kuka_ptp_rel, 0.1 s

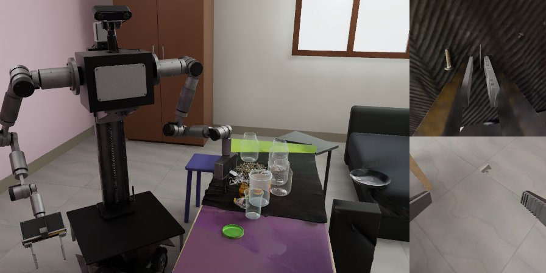R joints 72 -70 -96 -75 24 5 -3, 393 -394 -48, 77 2 -64, 1 -100 -1, 92. L joints -85 -108 81 -112 17 103 -16, 357 413 15, 0 0 -100, 51 -86 0, 12. Torso joints 511. Base. Camera 1653 -444 860, -82 47 -34, 50 87 0

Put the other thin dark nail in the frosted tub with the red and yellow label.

L: PTP_REL {A1 0.00, A2 0.01, A3 -0.02, A4 0.08, A5 -0.01, A6 -0.18, A7 0.00}
L: GRIP(11.7)
